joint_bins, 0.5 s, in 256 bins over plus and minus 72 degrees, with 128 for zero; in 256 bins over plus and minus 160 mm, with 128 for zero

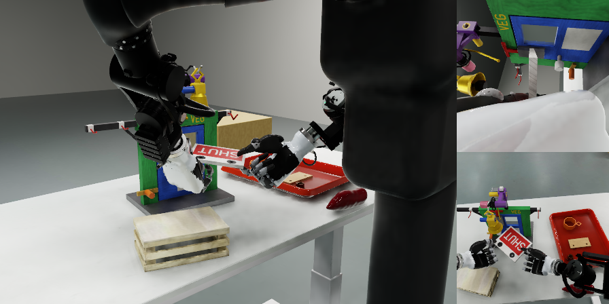R joints 32 -14 18 91 30 -32 6, 365 51 135, 71 69 11, 13 2 -99, 7, tips -29 110 191, -38 152 214, -42 112 160, -63 117 152, -84 123 145. L joints -60 45 14 -90 -56 5 3, 405 153 145, 70 -71 7, 13 3 -99, 8, tips 23 126 188, 24 171 197, 32 129 148, 54 134 141, 75 138 136. Camera -334 658 391, 74 -62 -25, -64 -77 0

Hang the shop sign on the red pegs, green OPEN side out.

128 128 128 128 129 128 128 0 128 128 128 128 128 128 128 128 128 128 128 128 128 128 128 128 128 128 128 128 128 128 76 128 125 128 128 134 129 128 128 128 128 128 128 128 128 128
